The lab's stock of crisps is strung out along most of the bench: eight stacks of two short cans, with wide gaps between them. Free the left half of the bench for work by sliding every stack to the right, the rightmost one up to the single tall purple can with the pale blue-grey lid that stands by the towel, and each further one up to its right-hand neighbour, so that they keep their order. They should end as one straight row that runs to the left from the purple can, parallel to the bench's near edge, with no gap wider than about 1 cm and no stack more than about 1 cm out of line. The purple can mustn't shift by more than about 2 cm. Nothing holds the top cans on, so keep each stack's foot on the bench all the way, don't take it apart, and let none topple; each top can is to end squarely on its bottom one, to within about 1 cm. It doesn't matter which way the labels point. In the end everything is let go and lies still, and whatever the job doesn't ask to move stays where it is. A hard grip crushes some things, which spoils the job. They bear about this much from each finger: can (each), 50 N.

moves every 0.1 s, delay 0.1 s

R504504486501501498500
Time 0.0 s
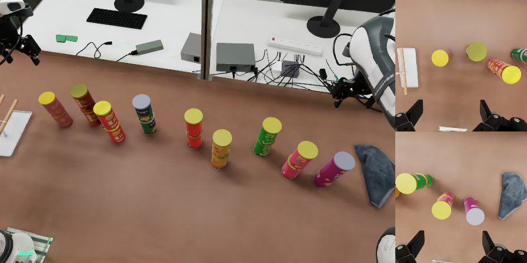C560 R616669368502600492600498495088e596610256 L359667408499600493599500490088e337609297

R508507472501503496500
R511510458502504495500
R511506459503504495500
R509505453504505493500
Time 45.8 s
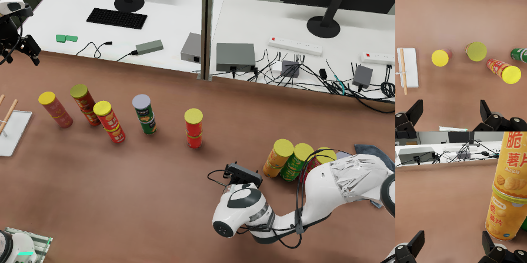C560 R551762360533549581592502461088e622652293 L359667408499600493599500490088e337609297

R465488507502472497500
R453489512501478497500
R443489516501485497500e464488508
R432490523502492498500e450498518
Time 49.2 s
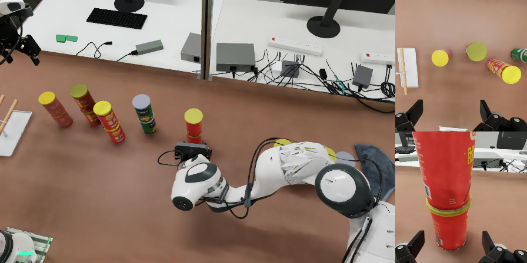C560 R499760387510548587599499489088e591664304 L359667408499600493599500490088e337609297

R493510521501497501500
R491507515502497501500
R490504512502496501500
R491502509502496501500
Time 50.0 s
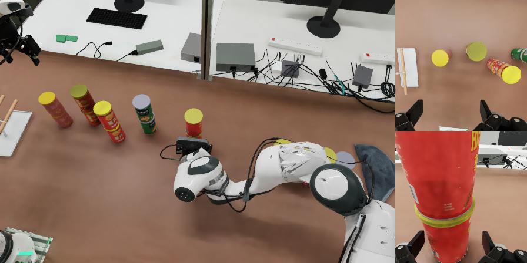C560 R499764394510549587599499489088e591669305 L359667408499600493599500490088e337609297

R492498504502497501500
R493500506502497501500
R495502507502497500500
R497503506
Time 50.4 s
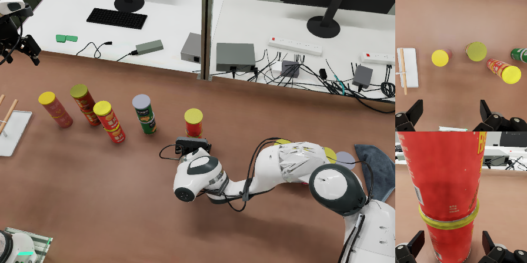C560 R498764395509548587600500490088e590669306 L359667408499600493599500490088e337609297

R497502504
R497501502
R497500501
R497501503
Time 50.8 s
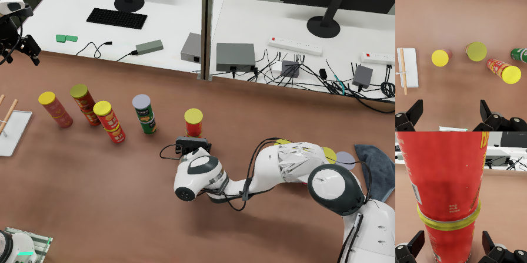C560 R498765395508548587600499491088e590670306 L359667408499600493599500490088e337609297

R498503504
R499503504
R499502503
R499501502
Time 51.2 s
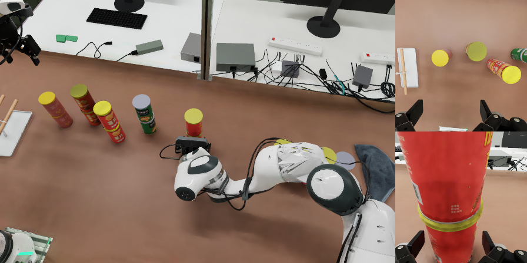C560 R497766396508547588600499492088e590670306 L359667408499600493599500490088e337609297

hold
R499502502
R500503503
R500503503
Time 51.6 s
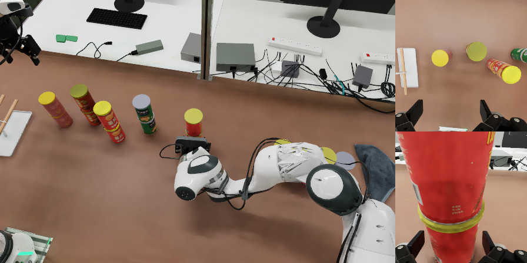C560 R497766397507547588600500492088e589671306 L359667408499600493599500490088e337609297

R500503502
hold
hold
hold
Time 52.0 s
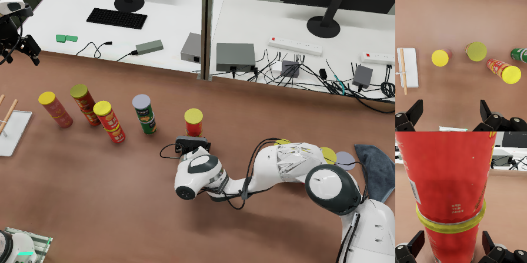C560 R497767397507547588600500492088e589672306 L359667408499600493599500490088e337609297

hold
hold
R501499500500500500460
R501499500500500500460
R501499500500500500460
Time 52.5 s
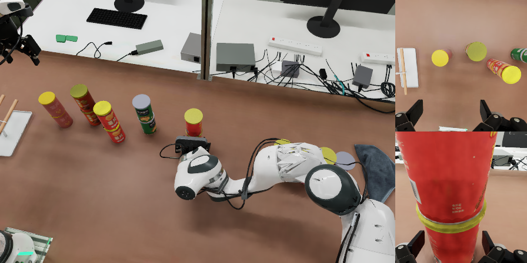C560 R497767397507547588600500492080e589672306 L359667408499600493599500490088e337609297

R501499500500500500460
R510495493500503500460
R518491487500507500460
R536490475500514500460
